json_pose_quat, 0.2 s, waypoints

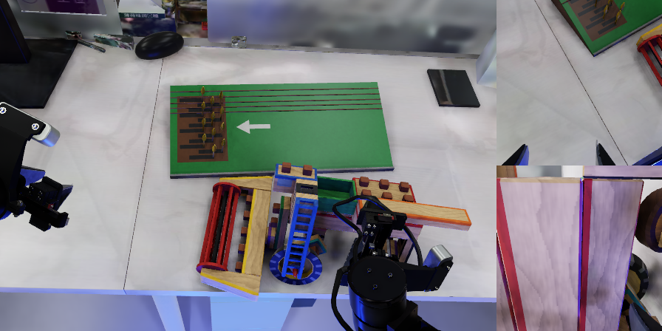R 307 -177 122, 95 -7 -30, -30 0 -95, 87. L 283 264 202, 65 -28 -71, -40 -92 -1, 44. Camera -10 8 700, 57 0 -82, 7 -100 5
{"right": {"position": [0.307, -0.177, 0.122], "rotation": [0.400, -0.554, 0.585, -0.437], "gripper": 0.087}, "left": {"position": [0.283, 0.264, 0.202], "rotation": [0.075, 0.905, -0.190, 0.373], "gripper": 0.044}}

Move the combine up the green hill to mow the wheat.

{"right": {"position": [0.308, -0.178, 0.118], "rotation": [0.400, -0.554, 0.585, -0.438], "gripper": 0.088}, "left": {"rotation": [0.075, 0.905, -0.191, 0.373]}}
